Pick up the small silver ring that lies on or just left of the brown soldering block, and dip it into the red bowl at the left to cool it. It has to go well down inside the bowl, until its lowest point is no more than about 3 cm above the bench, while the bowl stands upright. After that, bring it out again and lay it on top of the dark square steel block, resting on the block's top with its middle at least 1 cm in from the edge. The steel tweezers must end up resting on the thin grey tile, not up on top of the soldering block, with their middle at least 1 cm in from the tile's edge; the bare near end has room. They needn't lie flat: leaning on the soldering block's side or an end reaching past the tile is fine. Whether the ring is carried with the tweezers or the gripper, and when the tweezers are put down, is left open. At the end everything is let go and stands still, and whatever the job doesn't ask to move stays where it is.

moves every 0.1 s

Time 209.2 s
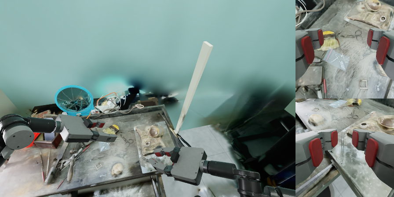C541 R511681337430558541552502586040e634612261 L447665367550573546566502425106e379613267 E500541

R512498498
R513498498
R513499498
R513499499
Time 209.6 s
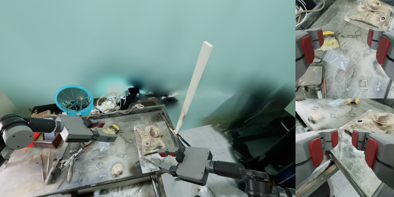C541 R517680336430558542552502585038e638610259 L447665367550573546566502425106e379613267 E500541

R513498498
R514498498
R513499498
R513499499
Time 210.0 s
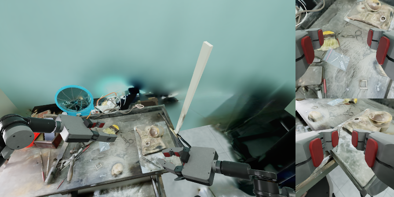C541 R522679336430558542552502585037e643607258 L447665367550573546566502425106e379613267 E500541

R513498499
R513498498
R513499498
R513499498
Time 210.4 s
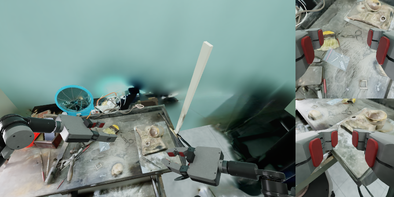C541 R527677335430558542552502586039e647604257 L447665367550573546566502425106e379613267 E500541

R508499499
R507500499499500499540
R509499499499500500540
R509499500500500500540
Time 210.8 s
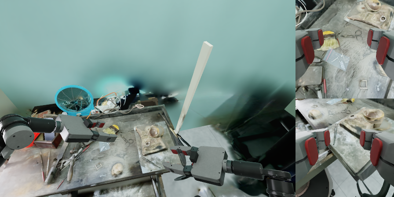C541 R531677335430558541552502585086e650601257 L447665367550573546566502425106e379613267 E500541

R508498499500500500529
R507498498500500500509
R507499499
R506499499
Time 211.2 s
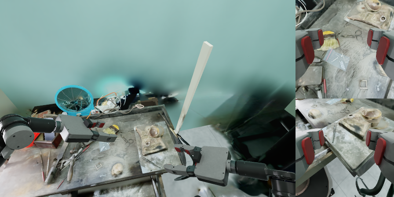C541 R534676334430558541552502585106e652599255 L447665367550573546566502425106e379613267 E500541

R507497498
R510495497
R510493496
R509492496
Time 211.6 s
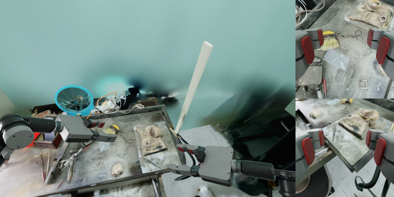C541 R537673333430558541552502585105e655596254 L447665367550573546566502425106e379613267 E500541

R505496497
R502500499
hold
hold
L506503500498499500500e505500504
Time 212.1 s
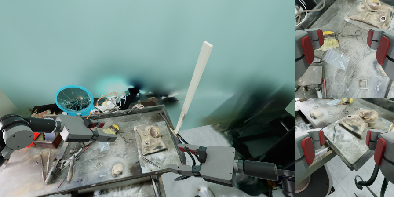C541 R538672333430558541552502585105e656594254 L447665367550573546566502425106e380613268 E500541

L525511498494497498500e517500511
L549518496489495496500e531499518
L567522492486495497500e543494525
L578516490487495499500e551489527
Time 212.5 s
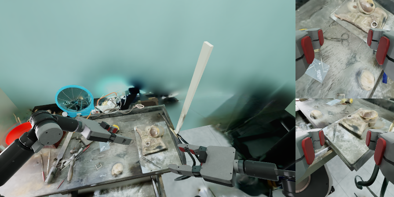C541 R538672333430558541552502585105e656594254 L470673364550579537572486432106e394611275 E500541

L580508489490496502500e554483525
L573500491494497504500e554479522
L562493493497497504500e548477516
L546489497500497504500e537480510
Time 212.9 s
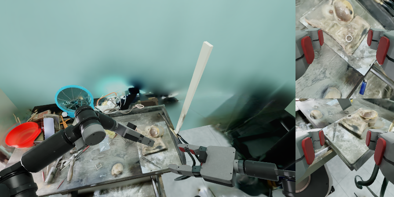C541 R538672333430558541552502585105e656594254 L498673361543584533577484438106e414603284 E500541

L526491499501498503500e522487505
L510496499e508495501
L502499500
hold
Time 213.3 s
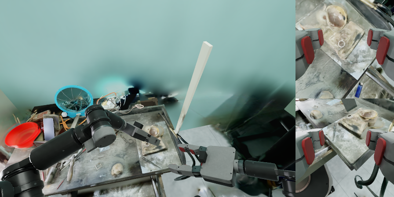C541 R538672333430558541552502585105e656594254 L503671361542584534578486439106e419600285 E500541

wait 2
L499503501501500500460
L499506501501500500460
L499508500500500499486
L500507501501500499489
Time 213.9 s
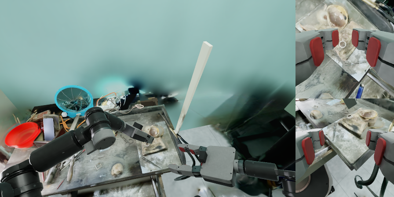C541 R538672333430558541552502585105e656594254 L503673362542584535578486439036e418601284 E500541

L500507500501500500510
L500504500
L499503500
L499504500
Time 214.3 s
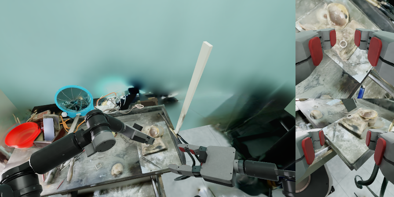C541 R538672333430558541552502585105e656594254 L503675362542583535578487439050e418603283 E500541

L500505500
L500505500
L500504500
L500503500
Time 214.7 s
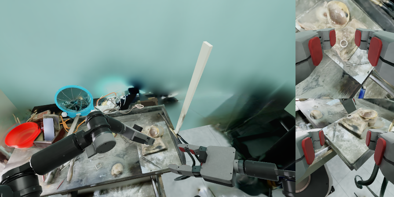C541 R538672333430558541552502585105e656594254 L503677362542583535578486439050e418603283 E500541

hold
L500502500
L500503500
L500503500
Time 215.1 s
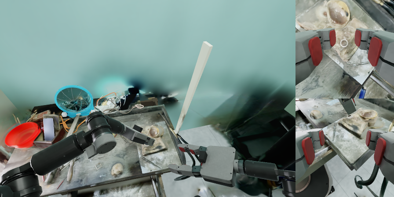C541 R538672333430558541552502585105e656594254 L503678362542583535578486439051e418603283 E500541

L500503500
L500502500
L500502500
L500503500e501504496
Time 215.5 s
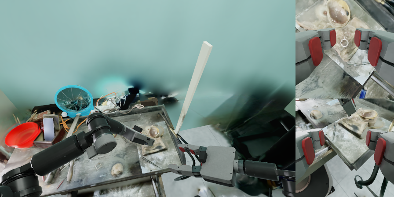C541 R538672333430558541552502585105e656594254 L502679362542583536578487439049e418604282 E500541

L500503500e501504496
L500503499
L500502500
hold
